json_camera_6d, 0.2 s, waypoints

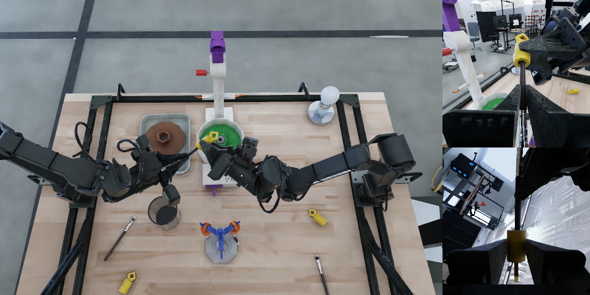R -40 -10 791, -78 -61 13, -26 14 -96, 22. L -95 26 803, 84 -41 36, 52 81 -28, 6. Camera 1020, -1 -42 -91
{"right": {"position": [-0.040, -0.010, 0.791], "rotation": [-0.562, 0.782, 0.268, -0.261, 0.140, -0.955], "gripper": 0.022}, "left": {"position": [-0.095, 0.026, 0.803], "rotation": [0.176, -0.421, -0.890, 0.520, 0.807, -0.279], "gripper": 0.006}}

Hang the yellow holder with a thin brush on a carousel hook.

{"right": {"position": [-0.041, -0.009, 0.791], "rotation": [-0.562, 0.782, 0.268, -0.261, 0.140, -0.955], "gripper": 0.000}, "left": {"position": [-0.091, 0.024, 0.802], "rotation": [0.178, -0.419, -0.890, 0.520, 0.808, -0.277], "gripper": 0.000}}
